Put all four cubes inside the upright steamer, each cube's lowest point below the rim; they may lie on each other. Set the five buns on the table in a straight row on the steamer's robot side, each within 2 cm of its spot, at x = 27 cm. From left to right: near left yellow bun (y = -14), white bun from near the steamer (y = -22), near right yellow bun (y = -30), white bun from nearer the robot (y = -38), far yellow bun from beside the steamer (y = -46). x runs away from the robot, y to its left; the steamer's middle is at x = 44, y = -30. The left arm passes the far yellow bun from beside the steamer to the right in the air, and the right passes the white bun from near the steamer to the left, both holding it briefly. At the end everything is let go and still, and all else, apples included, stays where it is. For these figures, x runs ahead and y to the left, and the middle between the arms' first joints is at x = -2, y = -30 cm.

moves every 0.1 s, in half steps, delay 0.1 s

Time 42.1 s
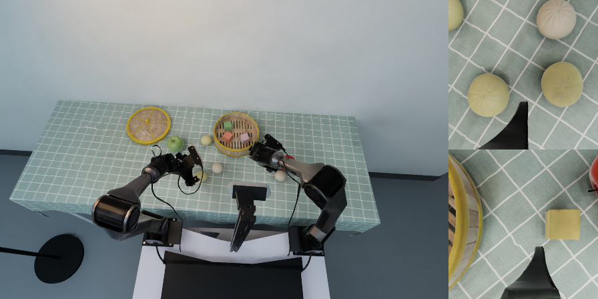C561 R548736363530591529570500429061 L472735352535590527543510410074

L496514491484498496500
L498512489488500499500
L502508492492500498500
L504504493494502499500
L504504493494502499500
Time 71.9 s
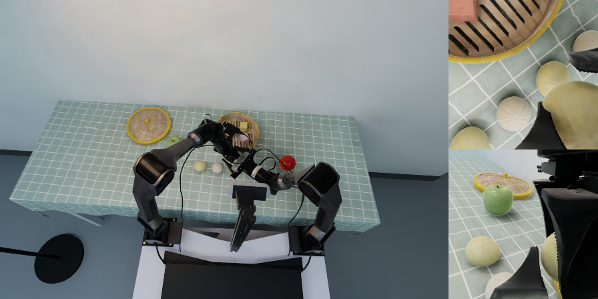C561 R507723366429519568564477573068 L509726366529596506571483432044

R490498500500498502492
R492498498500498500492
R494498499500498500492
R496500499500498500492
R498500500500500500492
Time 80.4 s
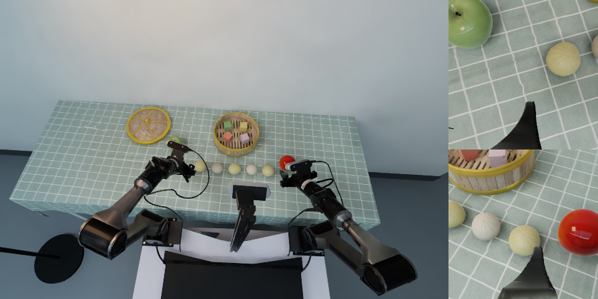C561 R567722347478563575596501528063 L462724354517588544592502460064

hold
hold
hold
hold
hold
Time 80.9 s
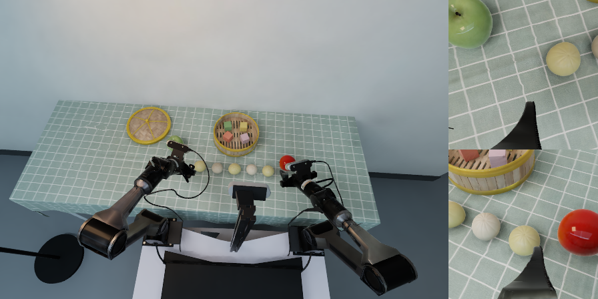C561 R567722347478563575596501528063 L462724354517588544592502460064

hold
hold
hold
hold
hold
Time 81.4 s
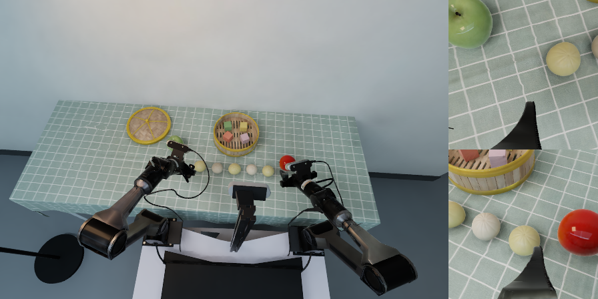C561 R567722347478563575596501528063 L462724354517588544592502460064

hold
hold
hold
hold
hold
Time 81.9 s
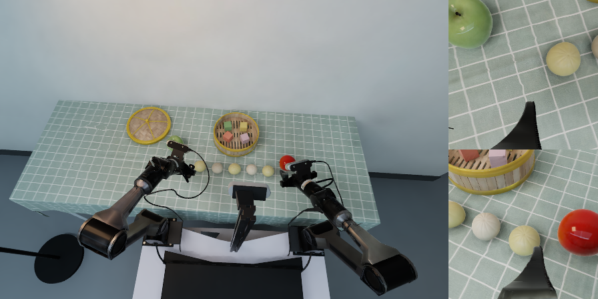C561 R567722347478563575596501528063 L462724354517588544592502460064

done
